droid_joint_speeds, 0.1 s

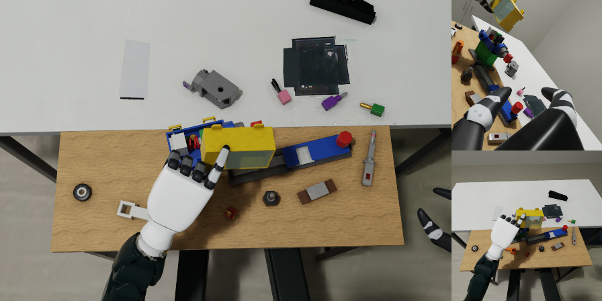R joints 9 -32 -25 -20 -6 -19 7, 336 -301 231, 56 83 -5, 68 -42 60, 35, tips 9 69 189, 24 123 187, 7 87 132, -14 98 127, -34 112 121. L joints -17 11 -18 -39 94 -6 -1, 396 52 264, 75 -61 -23, 18 -14 97, 66, tips 8 86 191, -3 153 195, 15 94 146, 37 102 140, 57 114 131. Camera 180 39 1017, 29 0 -96, 1 -100 0

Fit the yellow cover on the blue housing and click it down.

[0.00, 0.00, 0.00, 0.00, 0.00, 0.00, 0.00, 0.58, 0.000, 0.000, 0.000, 0.000, 0.000, 0.000, 0.000, 0.000, 0.000, 0.000, 0.000, 0.000, 0.000, 0.000, 0.000, 0.07, 0.06, -0.08, 0.19, 0.24, 0.00, 0.57, 0.79, 0.000, 0.000, 0.000, 0.000, 0.000, 0.000, 0.000, 0.000, 0.000, 0.000, 0.000, 0.000, 0.000, 0.000, 0.000]
